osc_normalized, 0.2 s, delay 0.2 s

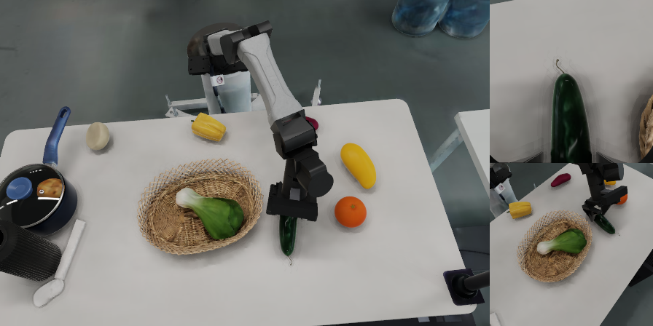R 530 169 23, 53 -13 -83, -22 -97 1, 62. Camera 826 75 879, -46 -1 -89, 5 100 -4

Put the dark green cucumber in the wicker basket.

[-0.002, 0.001, 0.000, -0.005, 0.000, -0.003, 0.43]
